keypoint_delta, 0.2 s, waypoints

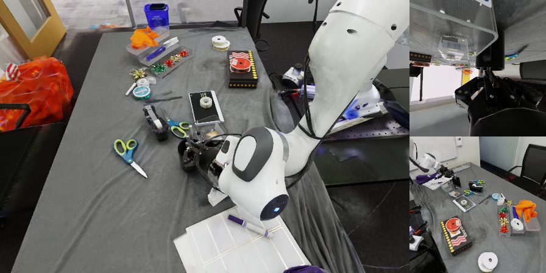R -43 555 397, -51 44 74, -81 2 -58, 11. Camera 679, 0 79 61, 100 0 0

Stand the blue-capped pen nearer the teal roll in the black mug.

R489507497513501509488500492
